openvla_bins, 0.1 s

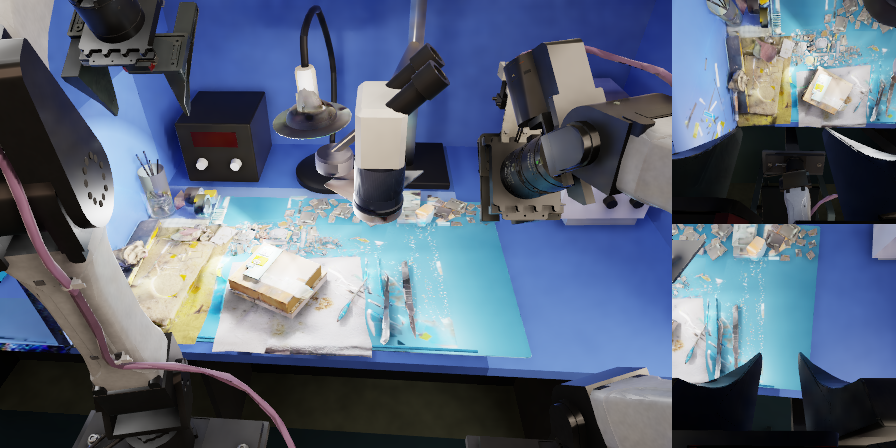R 211 -14 609, 1 7 100, 100 0 -1, 38. L -226 -148 571, 7 36 93, 100 1 -7, 87. Camera 548, -3 -77 -63

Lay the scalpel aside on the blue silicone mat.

121 137 133 134 128 128 112 128 128 128 128 128 128 255
